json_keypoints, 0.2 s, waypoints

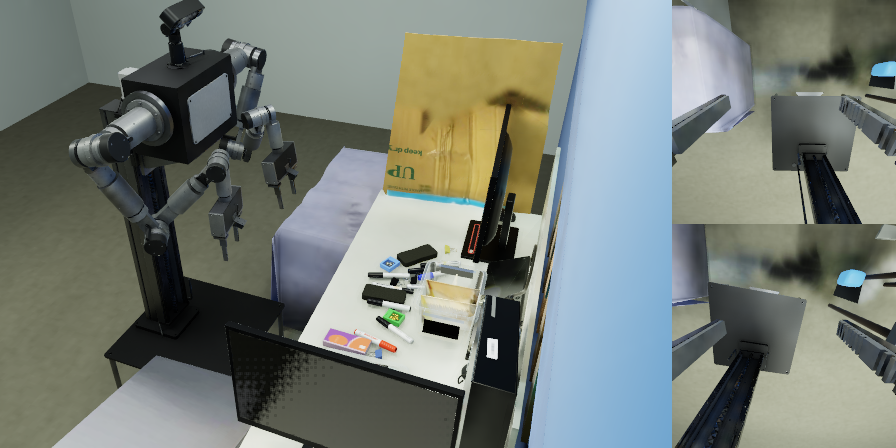R 272 -128 138, 1 1 -100, 17 -99 -1, 92. L 322 171 152, 15 1 -99, 0 -100 0, 92. Base. Camera 1138 -1453 1285, -30 77 -56, 93 37 0
{"right": {"points": [271.5, -128.8, 258.3, 262.6, -72.7, 138.7, 281.6, -183.1, 138.0]}, "left": {"points": [304.0, 170.6, 271.2, 321.6, 115.2, 152.2, 321.4, 227.2, 152.8]}, "base": [0.0, 0.0, 0.000]}

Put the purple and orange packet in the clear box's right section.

{"right": {"points": [271.6, -128.8, 258.3, 262.8, -72.8, 138.7, 281.9, -183.1, 138.0]}, "left": {"points": [304.0, 170.7, 271.1, 321.6, 115.3, 152.1, 321.4, 227.3, 152.7]}, "base": [9.9, -0.7, -0.005]}
